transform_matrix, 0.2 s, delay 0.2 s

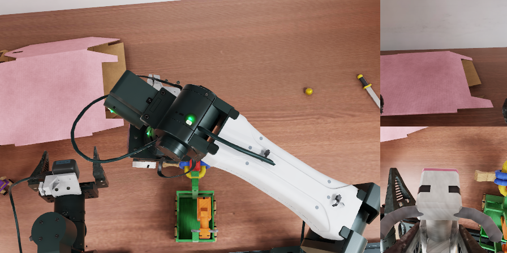R 221 91 283, 13 32 -94, -5 -94 -33, 30. L 243 265 191, 99 6 -11, 5 -100 -7, 96. Camera 38 20 909, 33 -1 -94, -7 -100 -1
right matrix: 0.990 -0.052 0.130 0.221 -0.092 -0.942 0.322 0.091 0.106 -0.331 -0.938 0.283; gripper: 0.030
left matrix: 0.115 0.049 0.992 0.243 -0.066 -0.996 0.057 0.265 0.991 -0.072 -0.111 0.191; gripper: 0.096

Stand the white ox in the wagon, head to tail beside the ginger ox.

right matrix: 0.996 -0.086 0.025 0.183 -0.088 -0.985 0.151 0.106 0.011 -0.153 -0.988 0.227; gripper: 0.000
left matrix: 0.113 0.049 0.992 0.243 -0.066 -0.996 0.057 0.265 0.991 -0.072 -0.110 0.191
